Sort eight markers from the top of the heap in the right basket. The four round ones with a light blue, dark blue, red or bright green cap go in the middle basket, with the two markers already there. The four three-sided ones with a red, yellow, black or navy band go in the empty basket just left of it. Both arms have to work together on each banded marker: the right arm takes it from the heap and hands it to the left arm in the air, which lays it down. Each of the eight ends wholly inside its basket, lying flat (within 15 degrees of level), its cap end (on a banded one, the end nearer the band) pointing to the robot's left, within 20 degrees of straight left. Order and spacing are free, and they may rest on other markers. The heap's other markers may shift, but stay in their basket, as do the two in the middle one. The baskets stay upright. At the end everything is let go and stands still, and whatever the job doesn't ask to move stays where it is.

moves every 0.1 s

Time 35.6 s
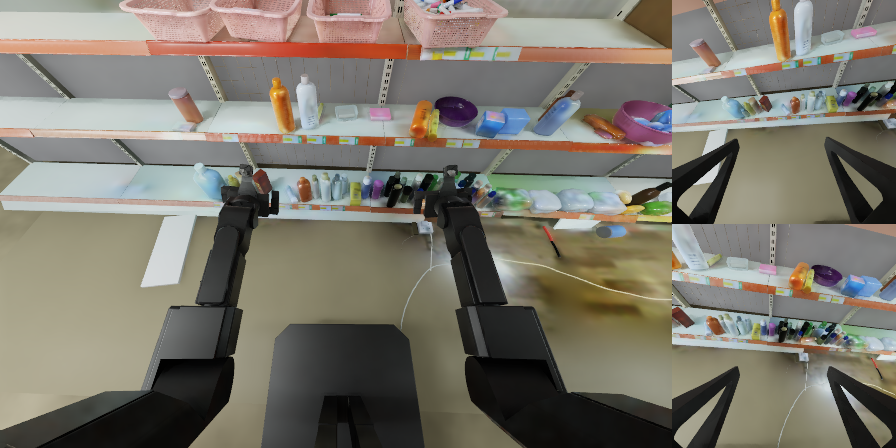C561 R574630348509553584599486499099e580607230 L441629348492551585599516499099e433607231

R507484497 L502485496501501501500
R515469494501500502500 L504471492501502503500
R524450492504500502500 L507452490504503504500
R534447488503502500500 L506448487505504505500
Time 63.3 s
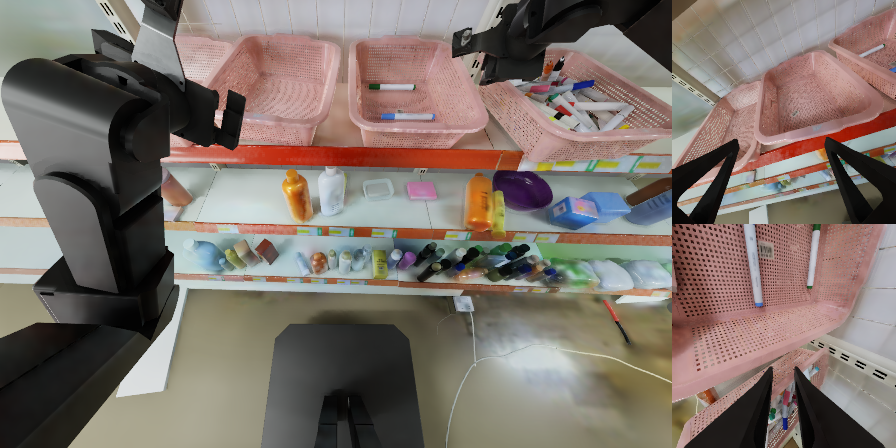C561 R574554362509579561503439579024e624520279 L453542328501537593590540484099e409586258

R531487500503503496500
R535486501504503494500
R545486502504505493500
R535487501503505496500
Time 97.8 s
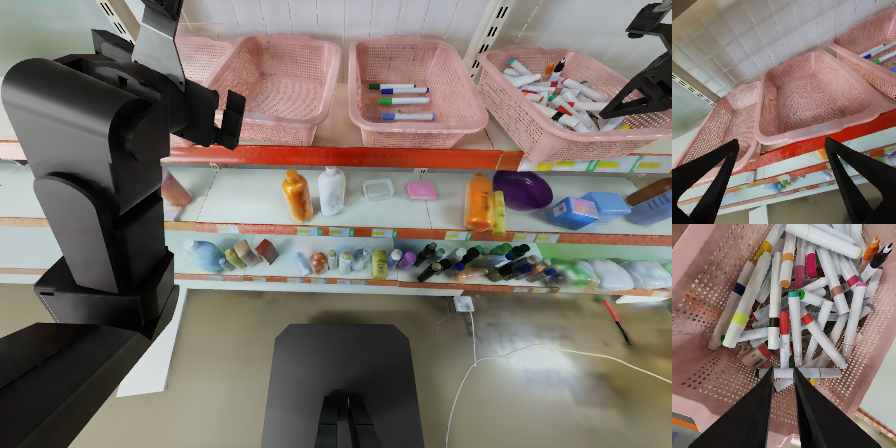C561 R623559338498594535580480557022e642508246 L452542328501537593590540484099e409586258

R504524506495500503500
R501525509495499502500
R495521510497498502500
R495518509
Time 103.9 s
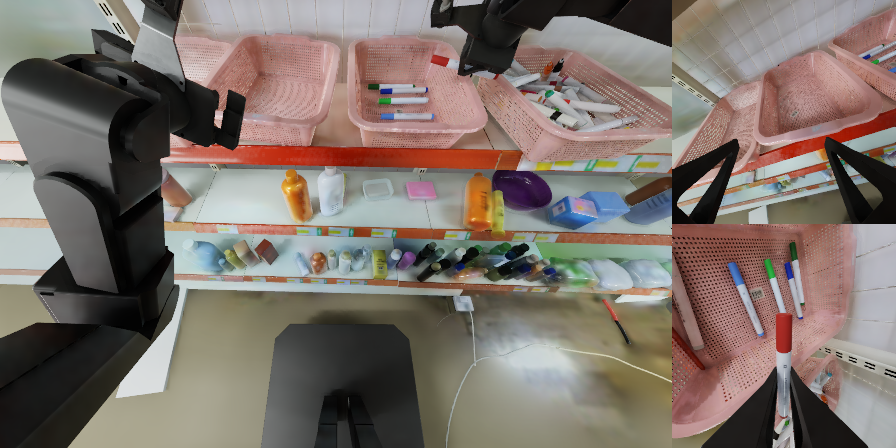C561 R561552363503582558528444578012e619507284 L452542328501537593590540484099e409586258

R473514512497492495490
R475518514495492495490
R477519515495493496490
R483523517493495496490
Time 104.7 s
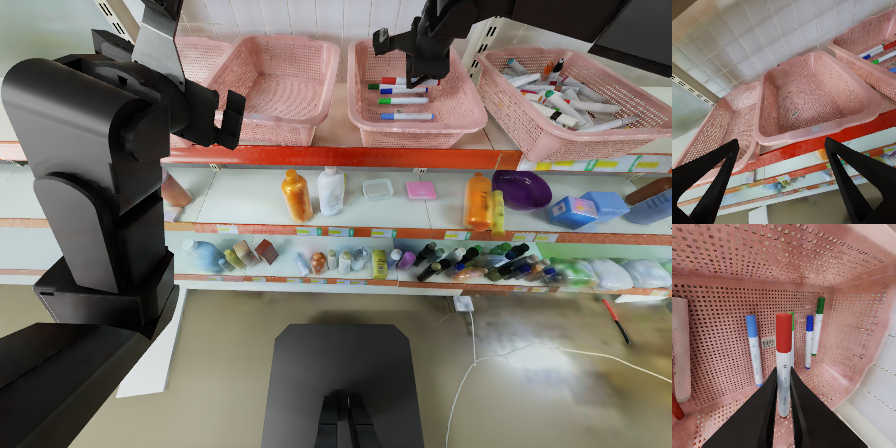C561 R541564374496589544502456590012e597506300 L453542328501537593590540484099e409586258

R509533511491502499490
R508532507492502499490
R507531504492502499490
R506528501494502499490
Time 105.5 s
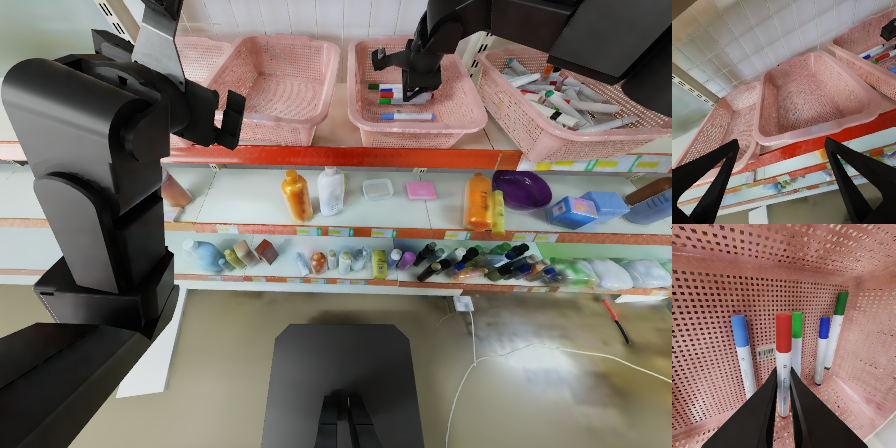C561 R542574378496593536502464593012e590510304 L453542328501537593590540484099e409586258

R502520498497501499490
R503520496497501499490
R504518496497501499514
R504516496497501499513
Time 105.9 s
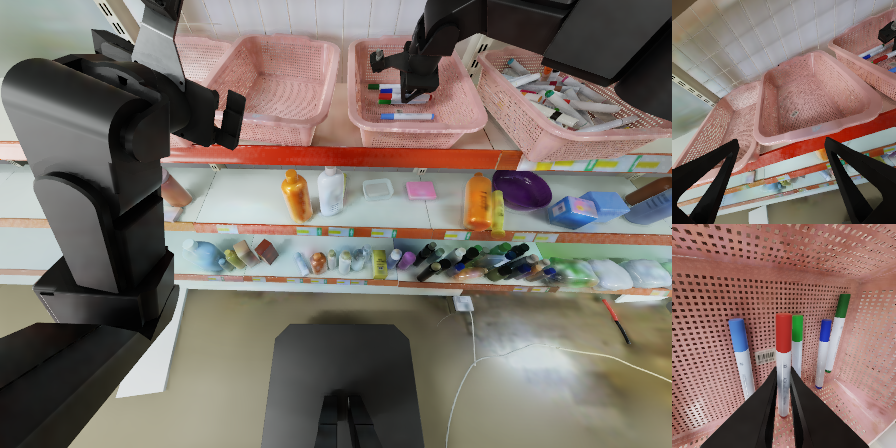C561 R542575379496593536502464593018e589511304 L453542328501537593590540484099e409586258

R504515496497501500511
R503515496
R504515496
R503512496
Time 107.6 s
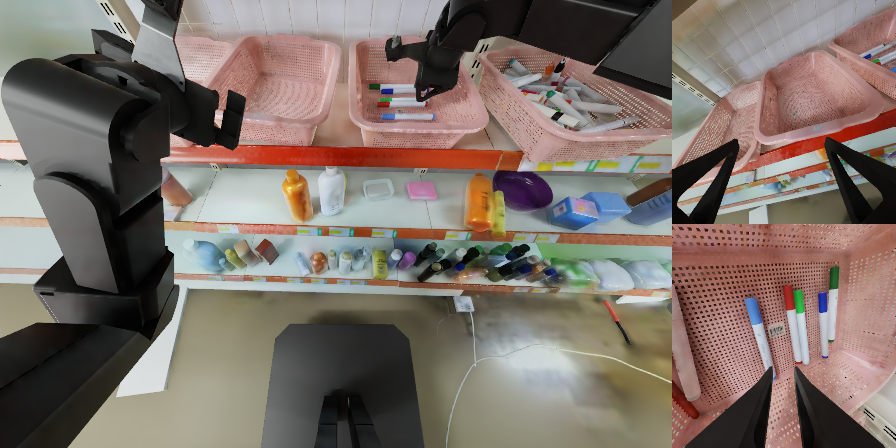C561 R549566370498591542520459589024e604511297 L453542328501537593590540484099e409586258

R516459476507507507500
R516469480505508506500
R521472482504509507500
R527476482503509508500
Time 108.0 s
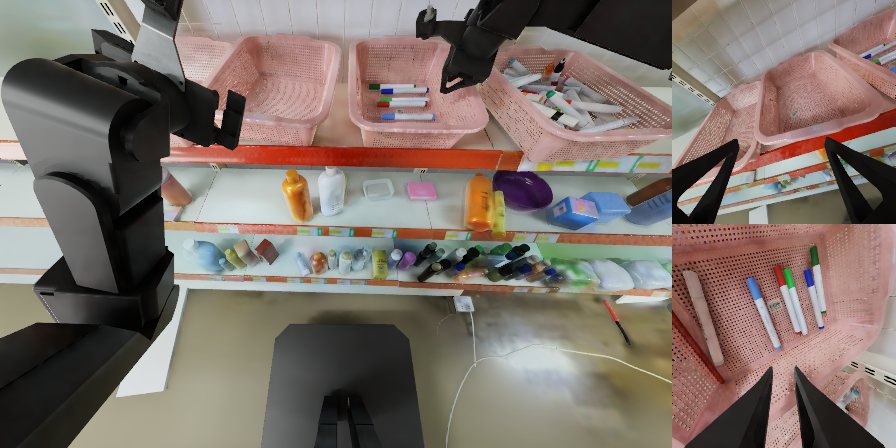C561 R557558362497589545536459584024e616510287 L452542328501537593590540484099e409586258

R531479483502510507500
R532483484501510506500
R530487485500509507500
R531489485499510507500
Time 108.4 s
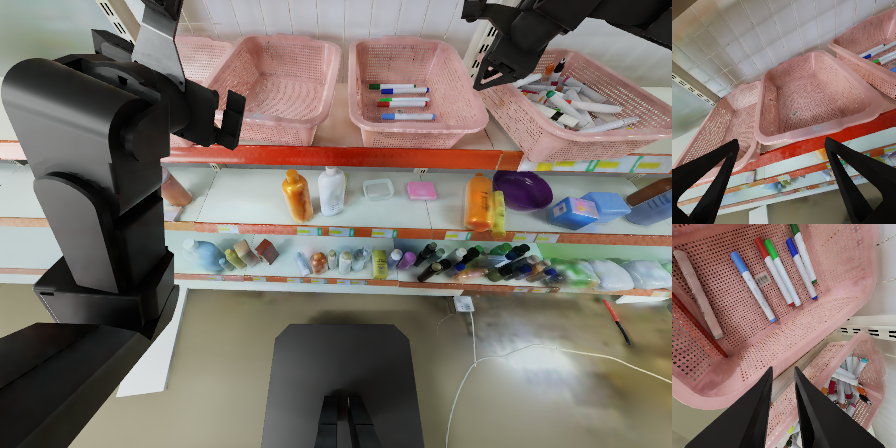C561 R569554357496589545550462578024e625509278 L452542328501537593590540484099e409586258

R521493491499507504500
R521495491499506504500
R524496489498508506500
R536495486497511507500e518495473
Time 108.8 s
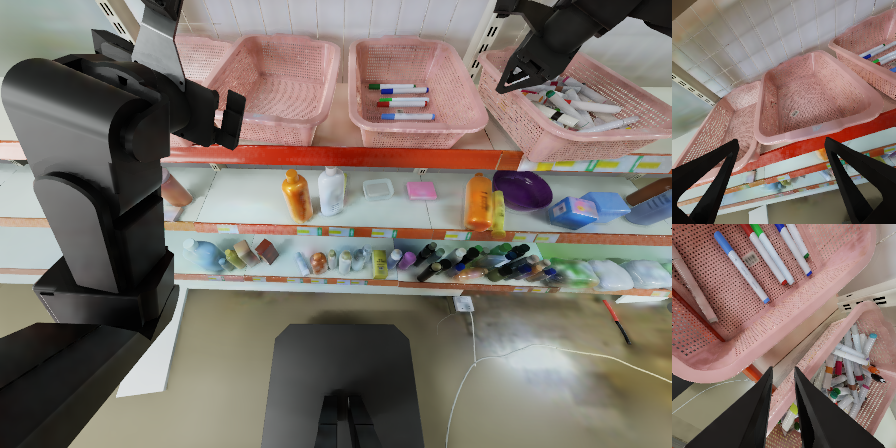C561 R580554352495591542563471572024e631510271 L452542328500537593590540484099e409586258

R527495491498507504500e512493480
R526495494498506502500
R527489496498508505500
R538489495498512506500
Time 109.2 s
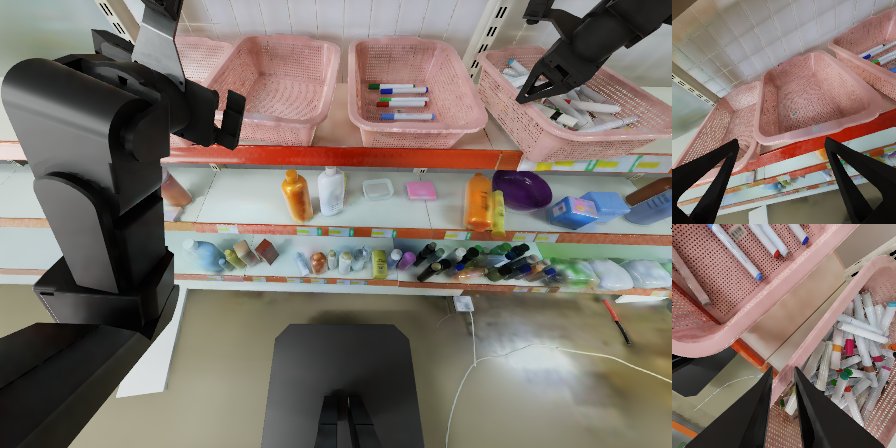C561 R590556348493593536571480567024e634509264 L452542328500537593590540484099e409586258

R546490497496513505500
R541493498495511505500
R534493502496510504500
R525492501498507503500
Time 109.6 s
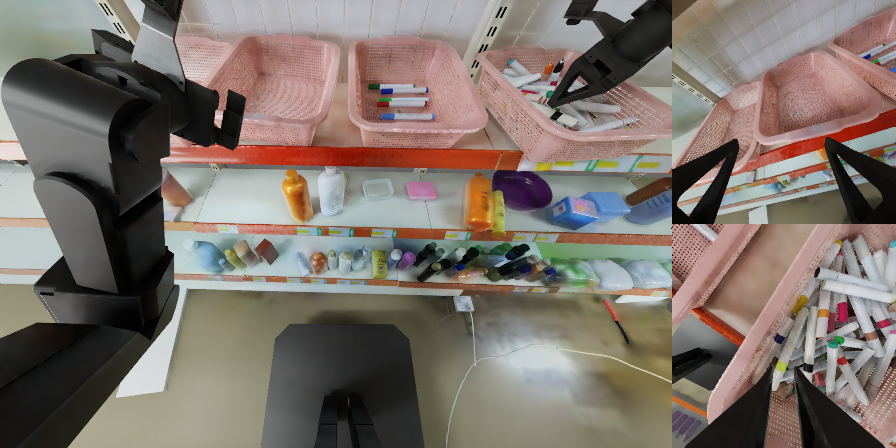C561 R603557346492596528580490559024e637509260 L452542328501537593590540484099e409586258

R520493504498505503500e500490498
R518494504497505502500e498488502
R520493506497505500500
R512491506498503502500
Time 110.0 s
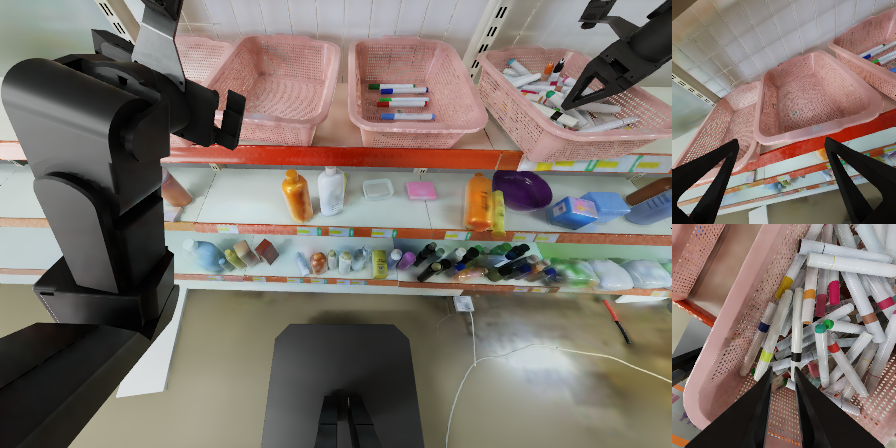C561 R611559346491597522584496554024e636507260 L452542328501537593590540484099e409586258

R508492507499503502500
R504492507500501501500
R503493506499501501500
R504493506e495487506
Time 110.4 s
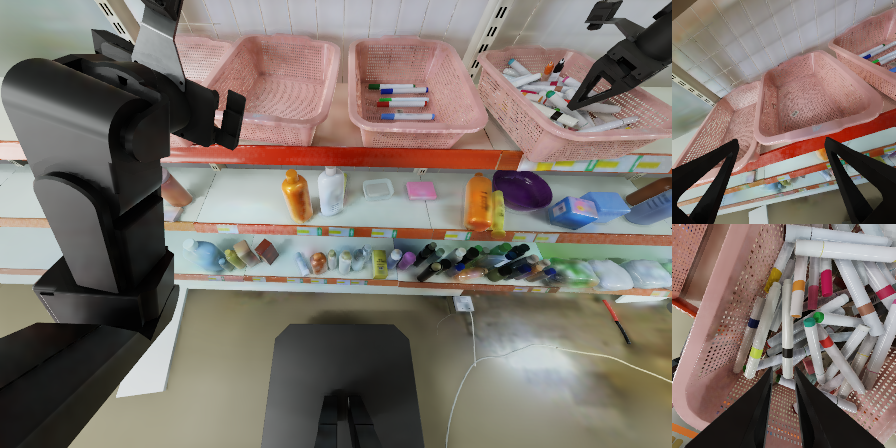C561 R614560346489598518586500552024e636506261 L452542328501537593590540484099e409586258

R504493506500501501500e495485506
R504489505
R499489506
R496490505
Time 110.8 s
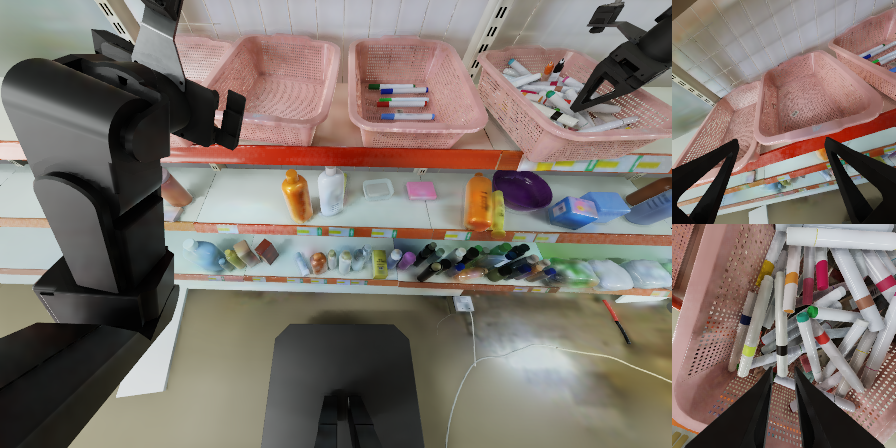C561 R616560346490598516586501551024e635504262 L452542328501537593590540484099e409586258

R495490505
R496490505
R497491504
R498495502
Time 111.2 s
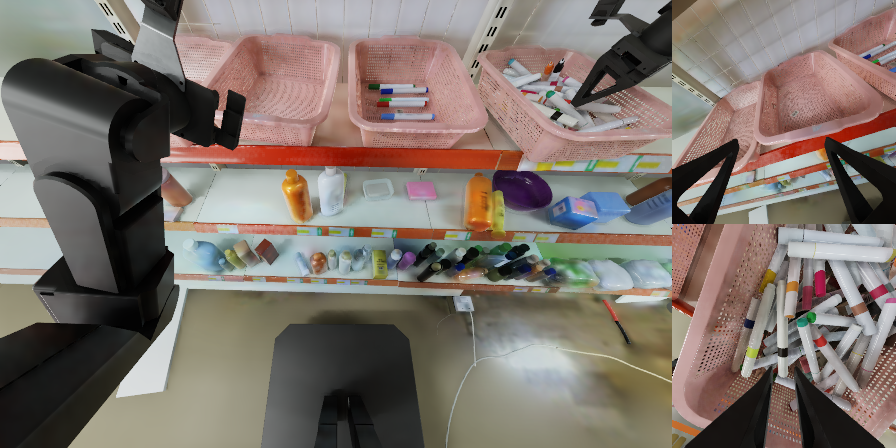C561 R615558347490598518586500551024e635503262 L452542328501537593590540484099e409586258

R499497501
hold
hold
hold
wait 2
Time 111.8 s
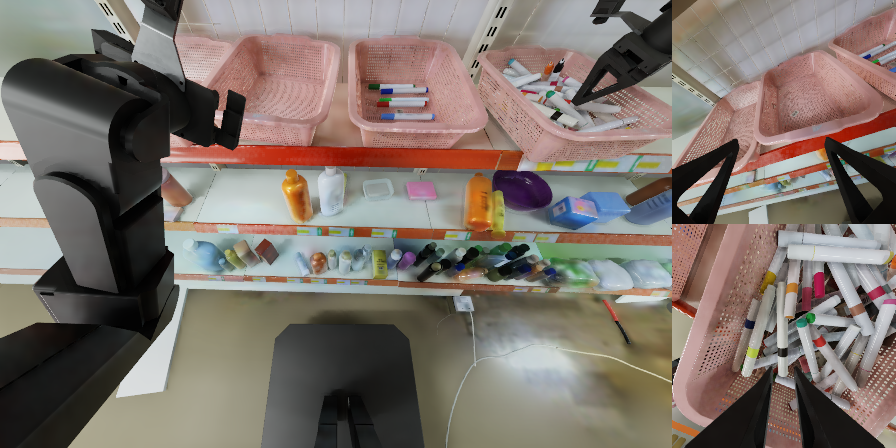C561 R615558347489598518586500551024e634503263 L452542328501537593590540484099e408585259

R497509504 L509500504497501497460
R494518508 L517501508494503494460
R495527507499499500500 L521498513494506500460
R498535503 L523501516492505495475
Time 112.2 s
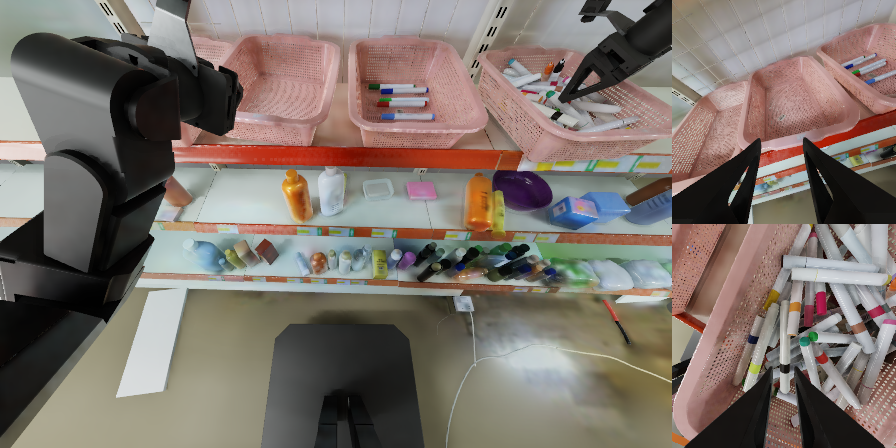C561 R611560352487597522585500553024e633504265 L461542330510544589593527476044e399572268

R503536499496501499500 L526504516491505495490e498468531
R503531499497501499500 L522502517492503495500e504476527
R504522498497501498500 L523502517492504494500
R503516495497500498500 L524502518491504493500
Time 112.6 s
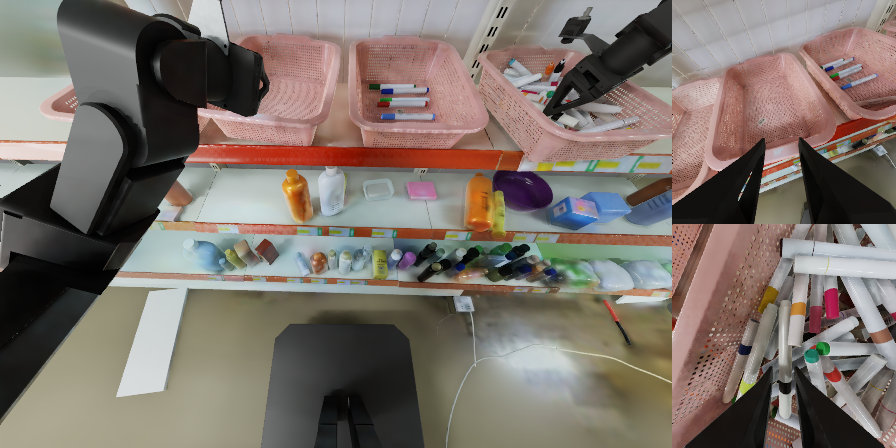C561 R611567353487597521585500552024e632506268 L470543335521553582593515467038e401564278

R503512496 L529502517491505491500e515489523
R504512495e499498501 L527498518493504491500e512484522
R504512495498501499476e499497502 L525499516492504493500
R503507496498501499476 L528501515491505492500
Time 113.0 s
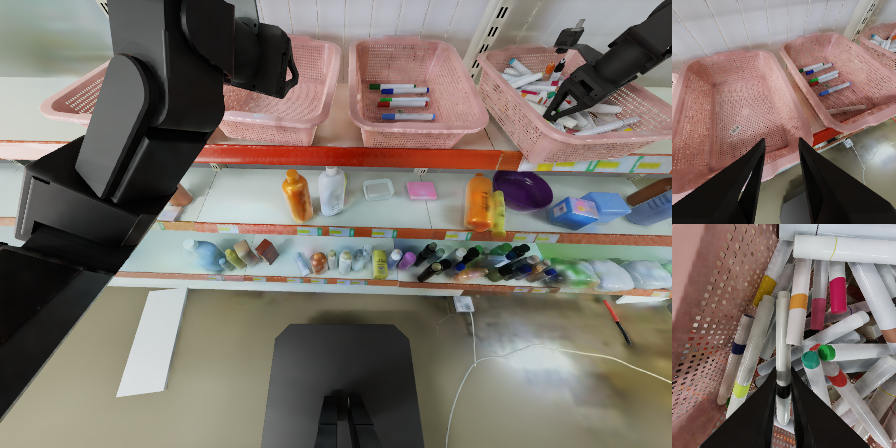C561 R612570352488597519585500552014e632505268 L482544340534560573591499459038e407560285

R501501499499500500487 L527499516492505491500
R501502499500500500487 L524497516492503491500e510484517
R500502500500500500487 L522494517492503491500e506479517
R501502499 L520494516494504495500
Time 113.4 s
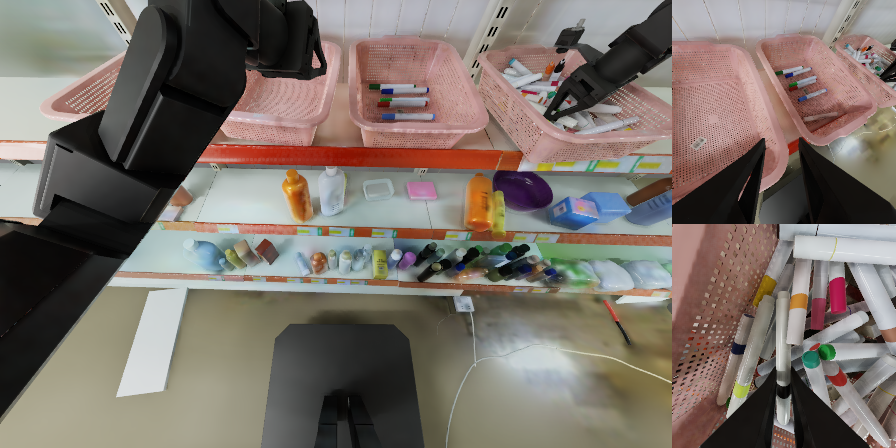C561 R612570352488597519585500552014e632505268 L492543345547562563587482453038e412557291

R504493492498500499490 L520500515492503493500
R507484486498501498490 L525499512491504491500
R502472486502502500490 L520495512492503491500e508487511
R500466486506504502490 L515494512494502493500e501481510
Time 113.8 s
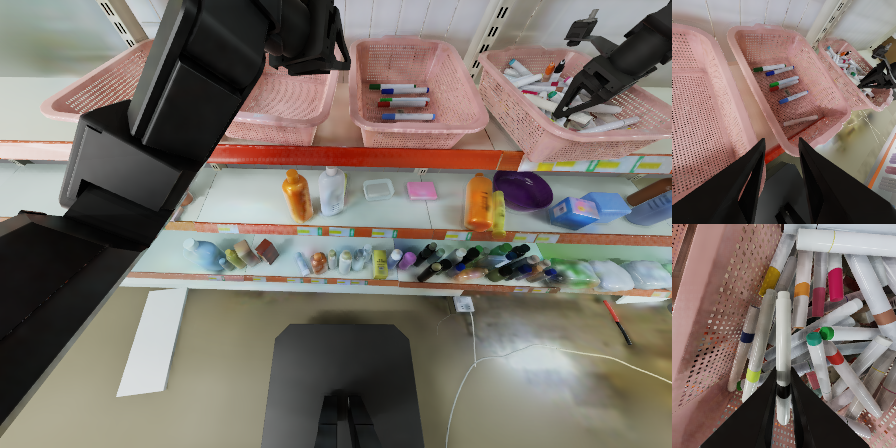C561 R613564348490598518587500549014e633503264 L502543347559563551580465450038e418557294

R497466488507503502490 L507494512497501498500
R495476492505500502490 L502500508496500498500
R489481497505501504490 L503501507497500498500
R488484499505503505490e503493492 L508499504497502497500e499490504
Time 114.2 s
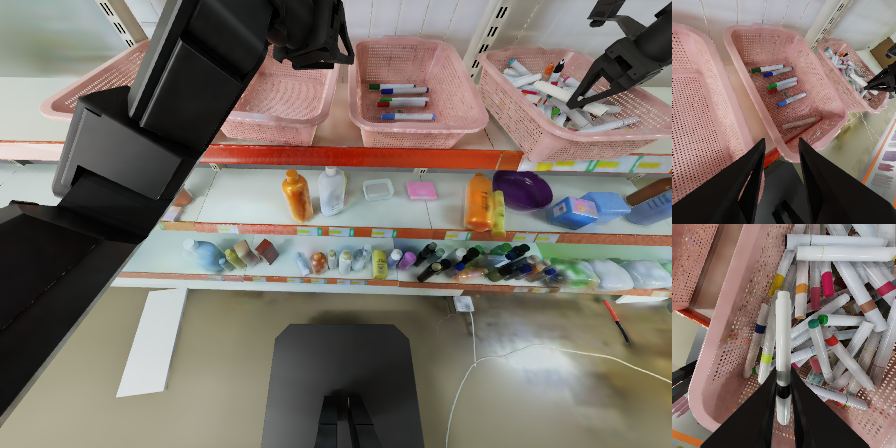C561 R610558345488597523589500546014e636501259 L504543349562563547577460451038e418553296

R488483498505502504490e503492491 L509497504497501496500e499488505
R493485497504502502490 L503496506499500500500
R494492495502502503490 L501499505498500499500
R496493496502502503490 L501501505
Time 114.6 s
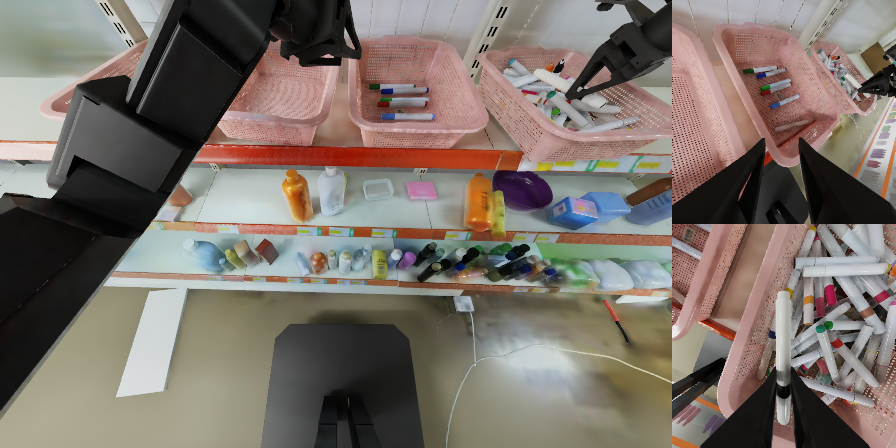C561 R606554345485595526590502543014e636499258 L506542350564562545576457451038e418551297

R496491498503502503490 L502499504498500499500e498492502
R495489498504502503490 L504498503e498491503
R495489498504501502490 L501497505500500500500
R497489498503501502490 L500499504
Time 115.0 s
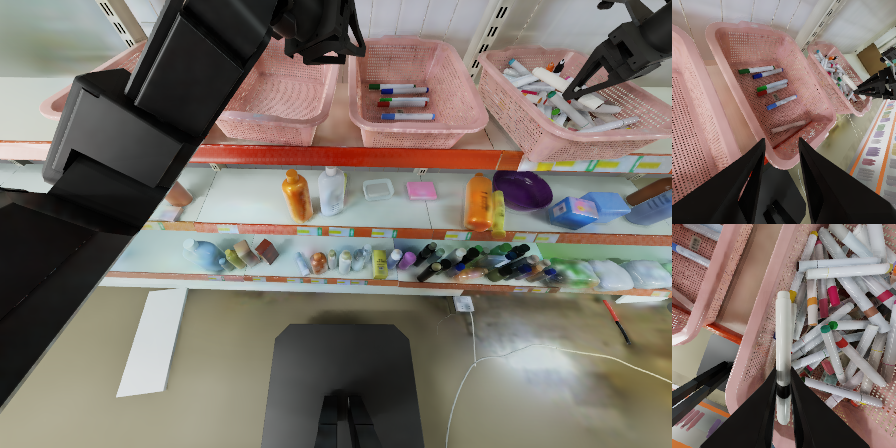C561 R604554344484595528591503541014e637499257 L507541351566562543574455451038e418550298

R499490499503500502490 L499500503
R501490500503500501490 L499500503
R502490500 L499500503
R501490500 L498500503
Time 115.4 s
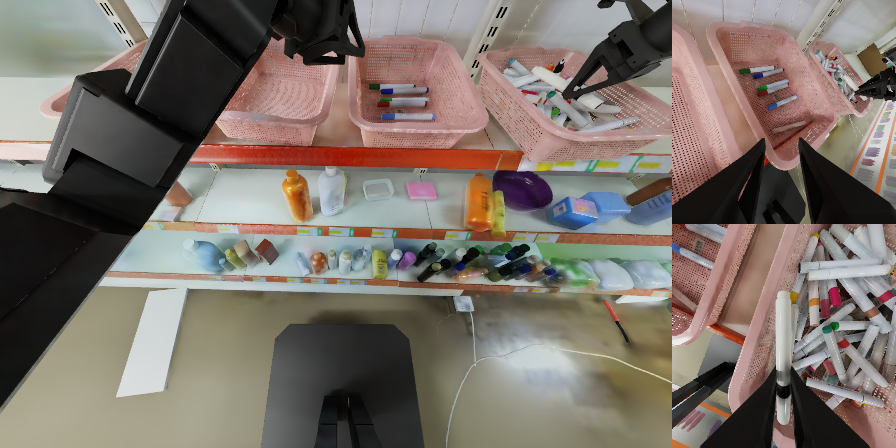C561 R604553344484594529591503541014e637499256 L507541351566562543575455451038e418549298

R501491500 L499499502
R502494500
R502497500
R500498500
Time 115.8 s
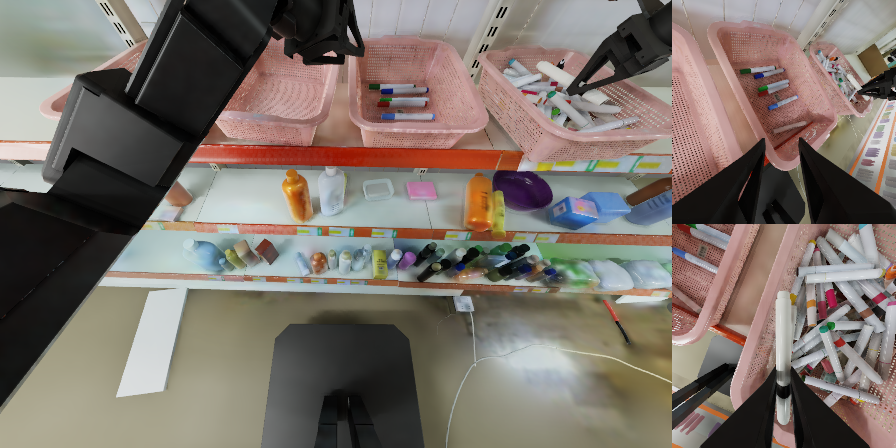C561 R604552344483594530591503541014e637499255 L507541351566562543575454452038e418549298

hold
hold
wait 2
R486499504501505501490 L503499501498501498500
R471499507502510501490 L506499502496502497500
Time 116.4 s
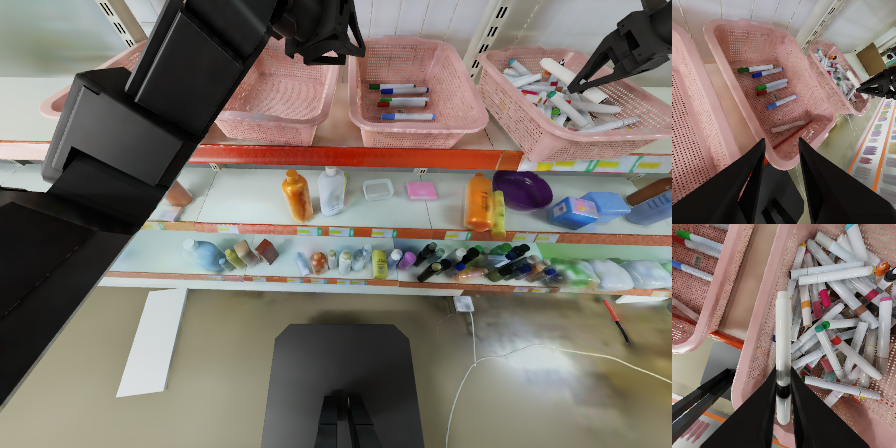C561 R604551345485593532594503535014e637499255 L507542351566562541574454451038e418549298

R463499505501506500490 L506499503497501497500
R454499505501503501490 L508496502497502496500
R453498507502506503490 L510496500497503496500e505497503
R452499505502506504490 L509497502496502496500e505496504
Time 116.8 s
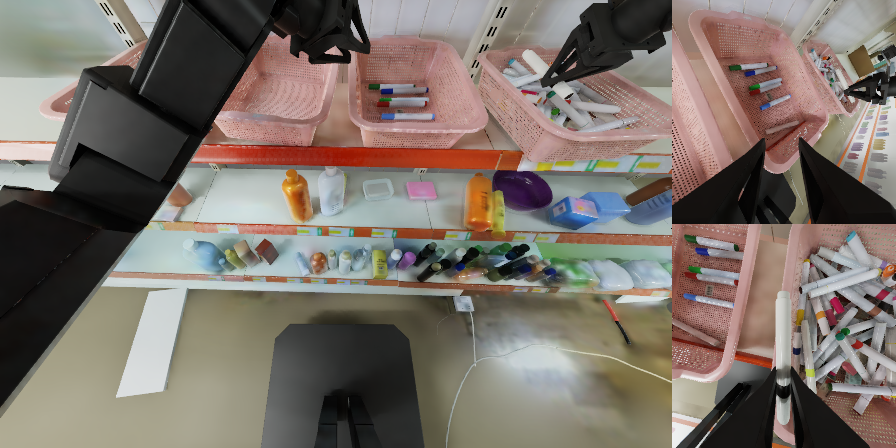C561 R593550348488592538598505519014e634498261 L510541352571561536570447452038e420549299

R463501503501502502490 L506497502
R463504501500502503490 L508499502497501498500
R463504502501508506490 L511498501496502496500
R452505502501506507490e486513526 L512497502496503495500
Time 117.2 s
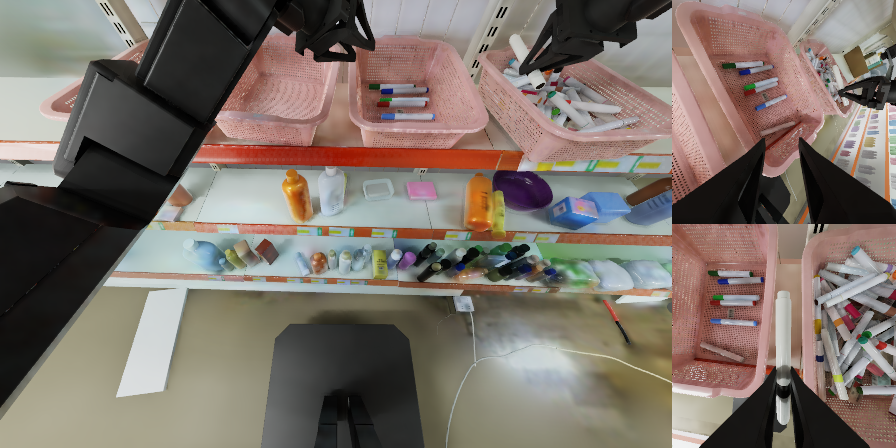C561 R580546351488588545599512504014e630498267 L512540353574560532567442453038e422549300

R462511498499500504490e489514521 L507497501498502497500
R464512497499500506490 L507498502497501497500
R464507498500506510490 L510497502496502496500
R461507498501503510490 L511497502496503496500e506497504
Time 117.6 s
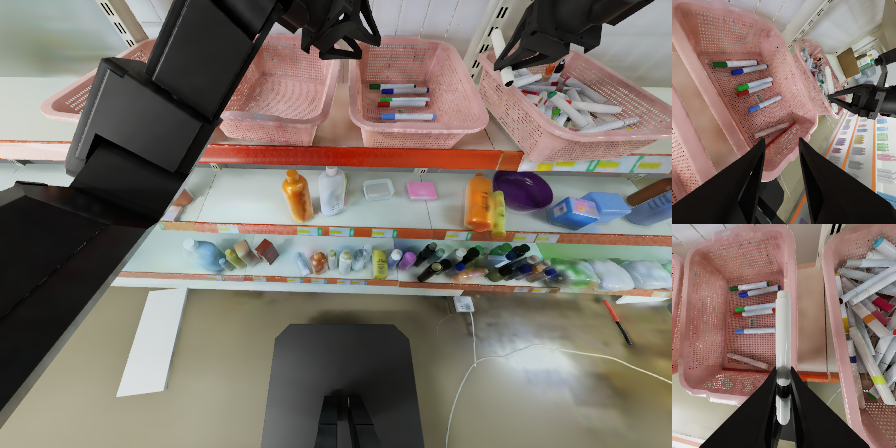C561 R568545351482585550597523497014e628502273 L515540354577558527563437454038e424549301

R454509495501500512490 L512496502496503495500e506496504
R456508493501503516490 L510496505496502495500
R469508494500501510490 L509500502496502497500
R468508492500499511490e494537511 L512499501495502496500
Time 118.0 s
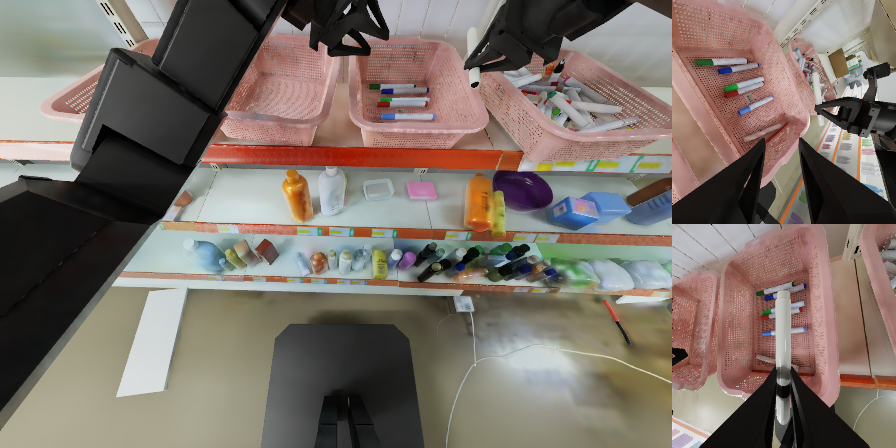C561 R556544351471578555592539493014e625511277 L518539355581555521558431456038e427548302

R467504493502501516490e493550510 L512496502494503494500
R458509490502500520490 L515495504494503494500
R457507490502500520490 L515496505494503494500
R461503491503500518490 L514494504495503494500
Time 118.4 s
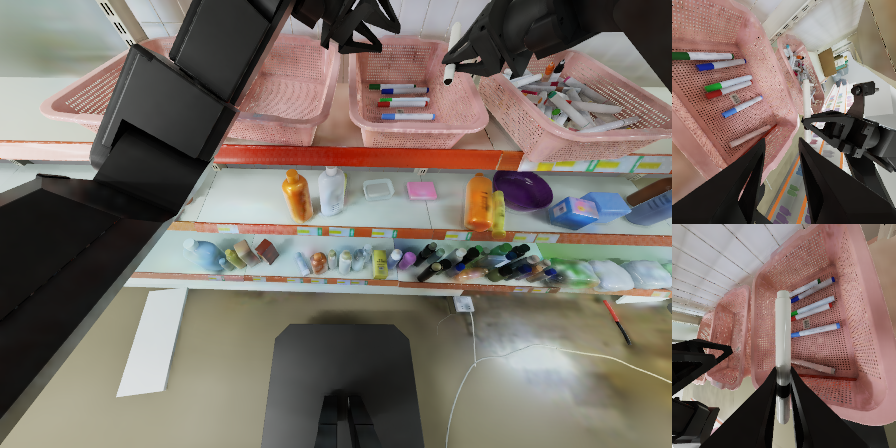C561 R544542349456564563579561493014e623529280 L523537356586550514551424459038e431549303

R467505491502500515490e478557508 L511495504495502495500
R472507491500499512490e476553506 L510496502496502496500
R476509491498497509490 L507497501498501497500
R482507494499498507490 L507497500498502497500e502495502
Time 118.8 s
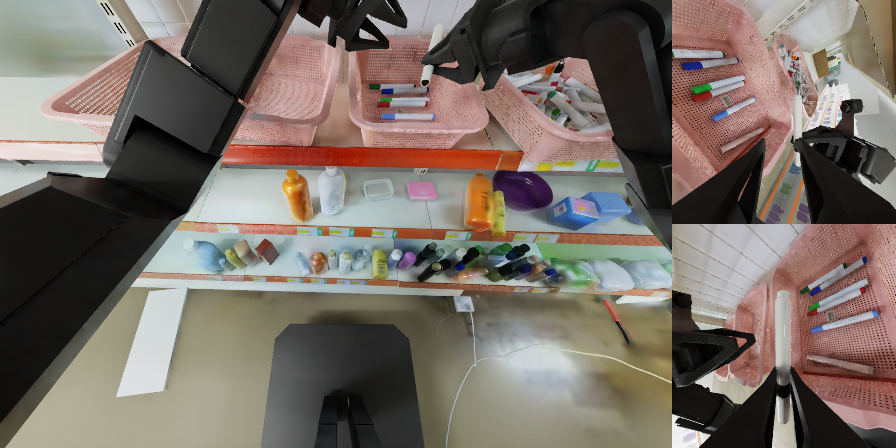C561 R536542348447555565569572495014e616544282 L525536357589545509545419462038e434549304

R487504497501500507490 L507497500498502497500e502495502
R483510495499500507490 L503499503499500500500
R482511493498499506490 L504501501498501499500
R483508494499498506490 L506501500
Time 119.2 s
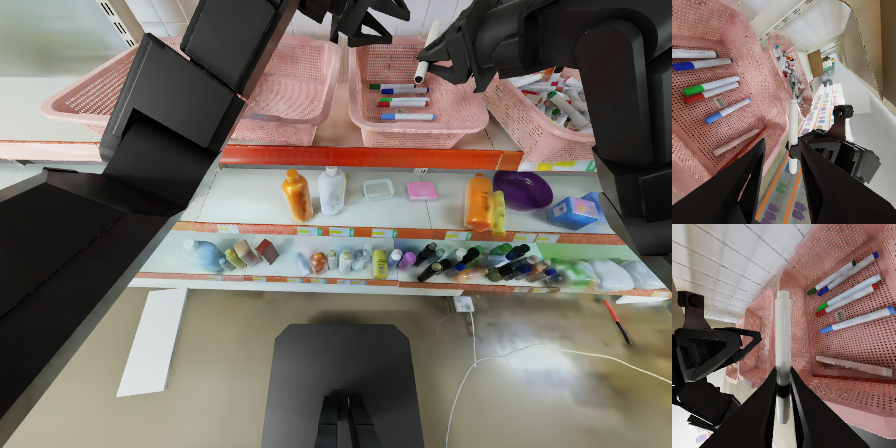C561 R534541347445549568563577495014e613550282 L526535358590544508543418464038e434547304

R486508495499499505490e484524500 L508500500498501499500
R485509494498499505490e483525501 L509499498498502498500
R483509493498498505490 L507498498
R489509495498498503490 L505499498
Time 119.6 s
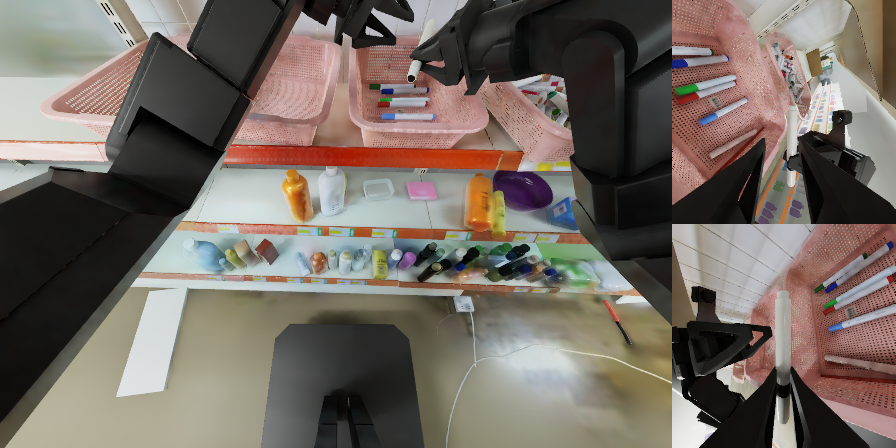C561 R531540347443545569559580496014e609556283 L528535358590543506542416465038e435547305

R494510497 L503499498
R494511497497499501490 L503499498
R494511497497499501490 L504498498
R493510497 L503499498
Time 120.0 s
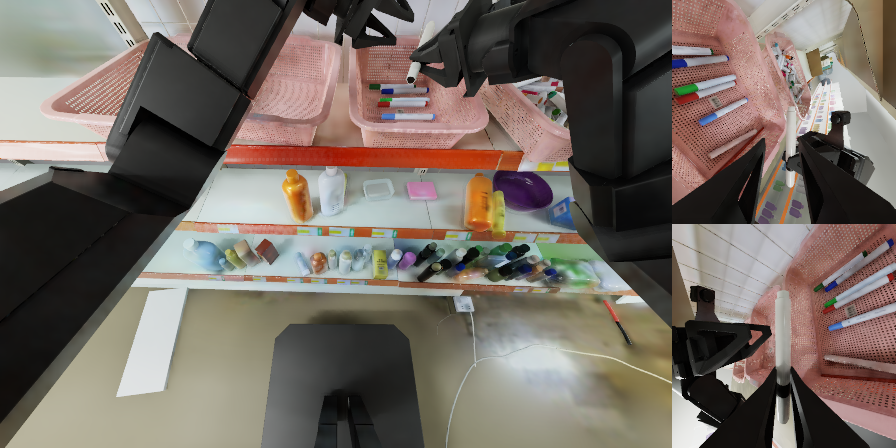C561 R530541346443545568559581496014e609556282 L528535358590543506542416465038e436547305

R494508497 L503498498
R496504498
R499502499
hold
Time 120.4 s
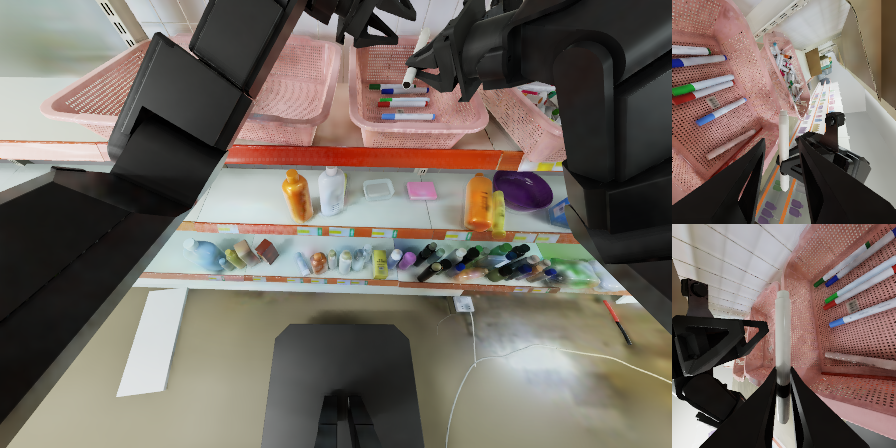C561 R529542346442546567559581495014e608558282 L528535358590542505541416464038e436547305

hold
hold
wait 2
L509504500
L517507501
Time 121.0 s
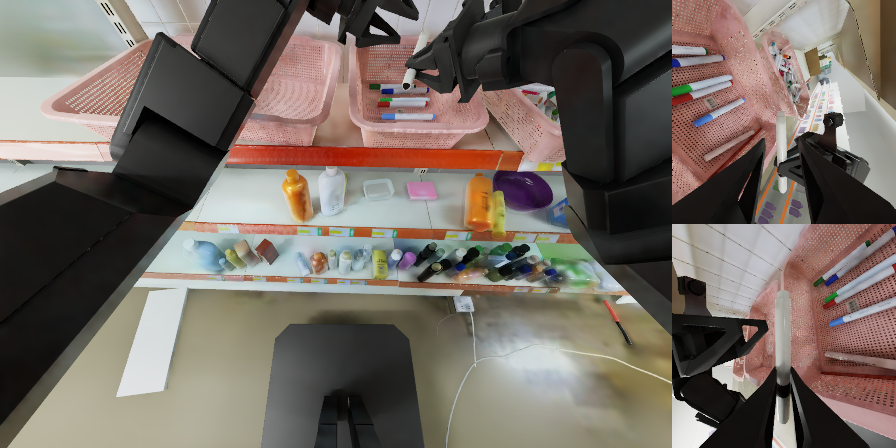C561 R529543346442546567558581495014e608558282 L530534357591541505540416464038e437547305

L522511501
L519514503
L515516503
L514516503
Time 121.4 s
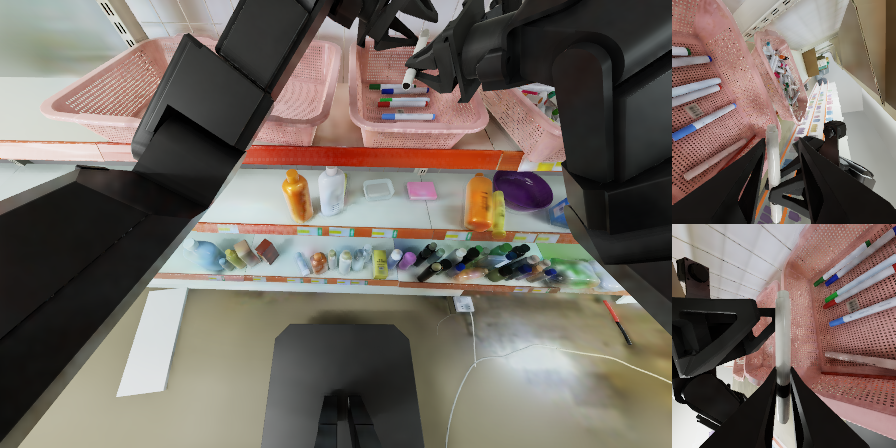C561 R530543346442546567558581495014e608558282 L537535358591540505539415464038e443548306

L508513502
L503511501
L500509501500500502462
L500509501500500502462
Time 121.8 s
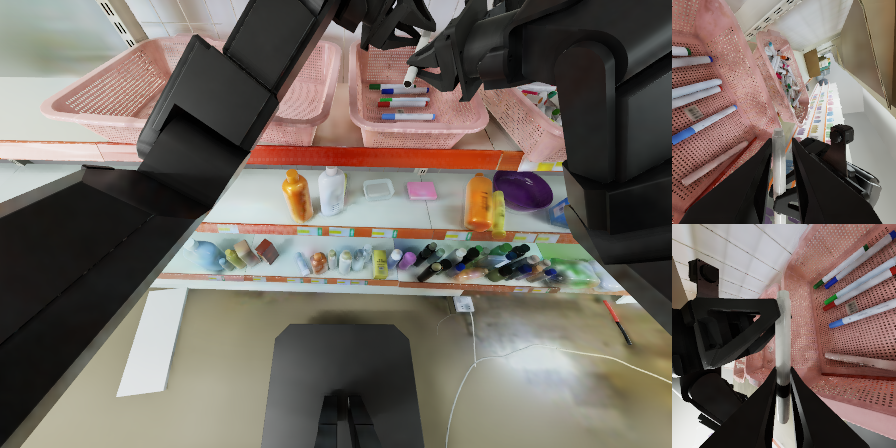C561 R530542346443545568558581495014e608558282 L539537359591541505540416465018e444548306

R499502500 L501507499500500502478
R499502500 L501505498500500501487
R499502500 L501504498500501501487
R498502500 L500503498500501501487
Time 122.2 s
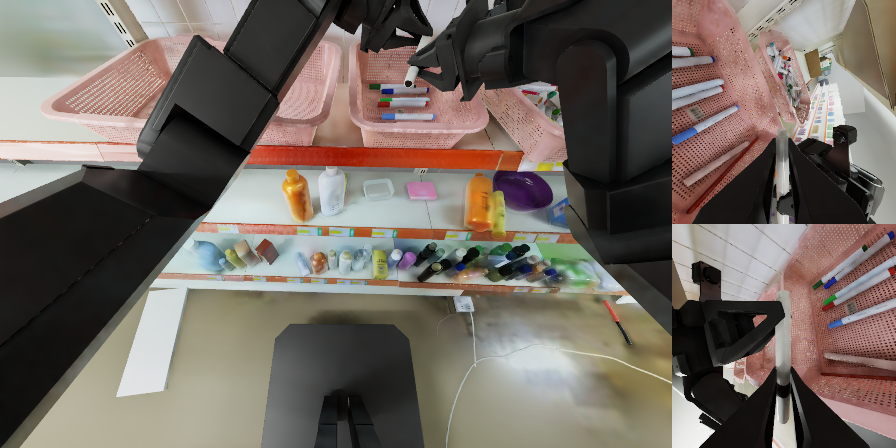C561 R530542346443545568558581495014e608558282 L539538359591541506541416465014e444548306

R498501500500499499519 L500503498
R498500500500499499519 L501502498
R500499501501500500516
R503496502
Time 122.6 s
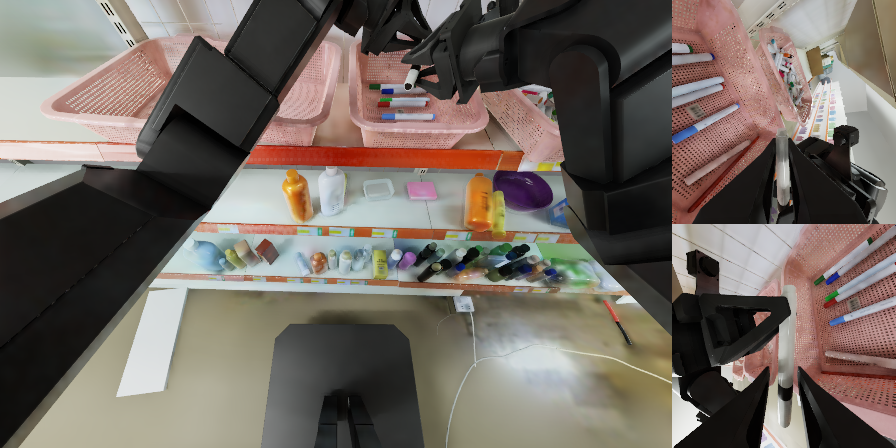C561 R529543346441546567559581496031e608558282 L539539358590543505541416464014e444548306

R503497501
R503498501
R502498501
R510492493
R517487484
R523487483500499498494 L487503505505503504490
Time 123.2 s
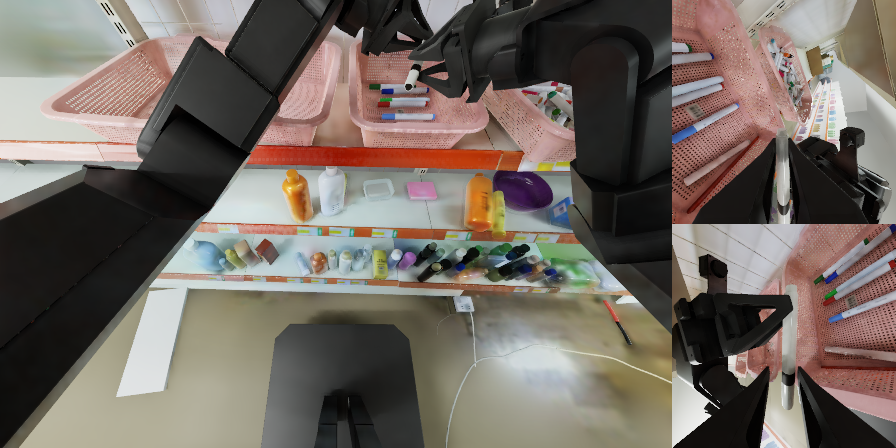C561 R531541342441546566558581495030e611557280 L539539358590542503540417462014e443547306

R529493489500498495494 L474506509509506508490
R534498497499498493500 L460509519511504511490
R534498500498497491500 L450508527512502512490
R525499503499499493500 L462503522508500509490
